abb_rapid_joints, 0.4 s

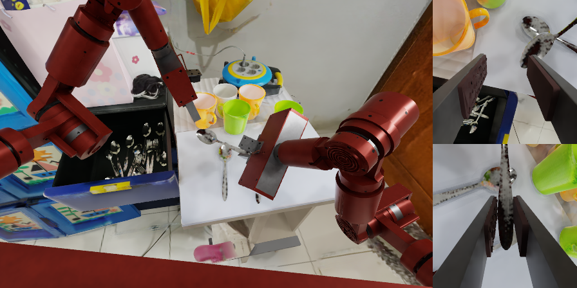R joints 153 -108 -118 -105 16 124 -24, 442 -35 83, 58 31 -75, 80 -38 46, 14. L joints -161 -102 131 -80 -52 118 -5, 519 107 143, 11 -25 -96, -89 -45 1, 37. Torso joints 589. Base. Head 6 49. Camera 109 7 493, 65 6 -75, 9 -100 0
T_ROB_R: MoveAbsJ [153.4,-107.5,-118.1,-104.6,16.2,124.3,-23.8], vmax, fine, tool0;
T_ROB_R: g_MoveTo 13.9;
T_ROB_L: MoveAbsJ [-160.8,-102.0,131.4,-80.3,-51.7,117.6,-4.7], vmax, fine, tool0;
T_ROB_L: g_MoveTo 36.9;
Set_torso [589.0];
Set_base [0.0,0.0,0.0];
Set_head [5.6,48.6];

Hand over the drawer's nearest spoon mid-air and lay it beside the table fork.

T_ROB_R: MoveAbsJ [151.6,-111.9,-119.8,-112.9,0.0,136.7,-5.5], vmax, fine, tool0;
T_ROB_R: g_MoveTo 0.0;
T_ROB_L: MoveAbsJ [-161.4,-100.1,127.5,-78.3,-43.9,114.7,-22.4], vmax, fine, tool0;
T_ROB_L: g_MoveTo 35.4;
Set_head [5.7,48.5];
